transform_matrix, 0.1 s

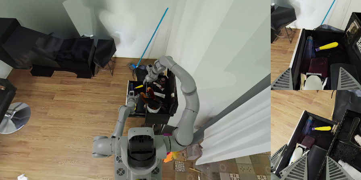R 613 -98 183, 17 23 -96, 33 -93 -17, 38. L 582 28 20, 73 -8 -67, -4 -100 7, 100. Camera -163 38 1340, 52 -2 -85, -4 -100 0
right matrix: 0.928 0.334 0.165 0.613 0.292 -0.928 0.232 -0.098 0.231 -0.167 -0.959 0.183; gripper: 0.038
left matrix: 0.677 -0.044 0.734 0.582 0.019 -0.997 -0.077 0.028 0.735 0.066 -0.674 0.020; gripper: 0.100

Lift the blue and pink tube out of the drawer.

right matrix: 0.928 0.334 0.166 0.613 0.293 -0.928 0.232 -0.098 0.231 -0.167 -0.959 0.183; gripper: 0.039
left matrix: 0.727 -0.049 0.685 0.643 0.002 -0.997 -0.073 0.016 0.687 0.055 -0.725 0.033; gripper: 0.102
